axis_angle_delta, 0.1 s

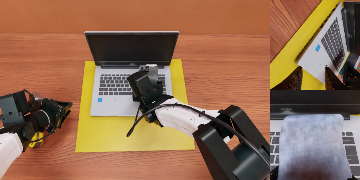R 437 -34 71, 76 0 -65, 0 -100 -1, 53. L 325 240 101, 63 -42 -66, 55 -35 76, 30. Camera 52 1 753, 47 1 -88, 1 -100 -1

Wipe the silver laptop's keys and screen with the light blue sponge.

right position: 0.4 2.1 -1.2; rotation: -0.52 0.22 -0.83 1.9; gripper: 4.3
left position: 0.0 0.0 0.0; rotation: 0.69 0.18 0.70 0.1; gripper: 3.0
